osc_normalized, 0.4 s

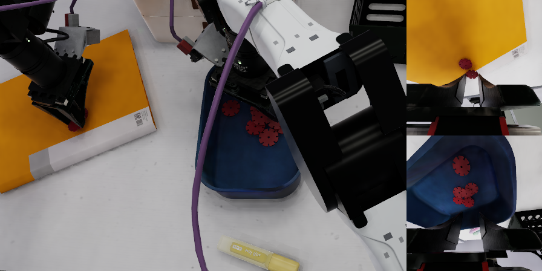R 383 -75 52, -1 10 -99, 91 -41 -5, 42. L 367 286 48, 6 -7 -100, -24 -97 6, 30. Camera 4 -194 689, 43 31 -85, 14 -95 -27

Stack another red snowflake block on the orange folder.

[-0.006, 0.007, -0.013, -0.007, 0.001, 0.007, 0.00, 0.005, -0.002, 0.001, 0.001, -0.006, -0.002, 0.53]
